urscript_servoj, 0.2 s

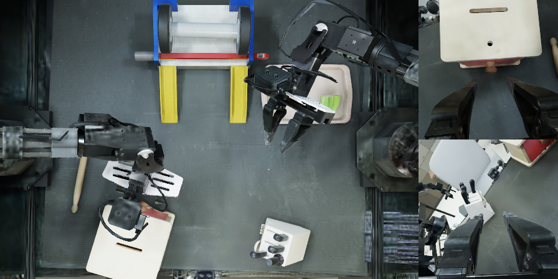R joints -39 5 31 65 91 -87, 9 -138 190, -87 35 -34, 49 59 -64, 27. L joints 1 10 21 -34 73 119, -106 131 103, -55 14 -83, 26 96 -1, 45. Camera -1 1 854, 3 -1 -100, 1 -100 1
servoj([-0.6849, 0.0859, 0.5432, 1.1391, 1.5842, -1.5170]) # right
rq_move(142) # right
servoj([0.0243, 0.1678, 0.3584, -0.5970, 1.2732, 2.0844]) # left
rq_move(65) # left

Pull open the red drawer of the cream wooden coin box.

rq_move(141) # right
servoj([0.0391, 0.1823, 0.3566, -0.6072, 1.2823, 2.0945]) # left
rq_move(62) # left
